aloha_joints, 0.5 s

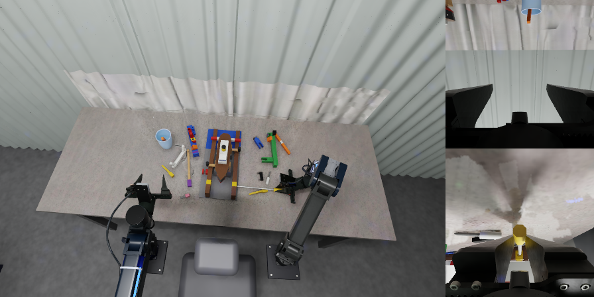R joints -25 141 77 -51 -40 -120, 312 -282 34, -4 73 -68, -99 5 11, 16. L joints 0 3 1 0 -1 0, 247 260 301, 100 2 -8, -2 100 0, 84. Camera -82 -27 1173, 47 2 -88, 4 -100 0
[0.006, 0.050, 0.020, -0.002, -0.023, 0.001, 1.00, -0.441, 2.457, 1.336, -0.896, -0.700, -2.089, 0.19]

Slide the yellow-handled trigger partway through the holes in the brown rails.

[0.006, 0.050, 0.020, -0.002, -0.023, 0.001, 1.00, -0.412, 2.441, 1.317, -0.866, -0.709, -2.057, 0.00]
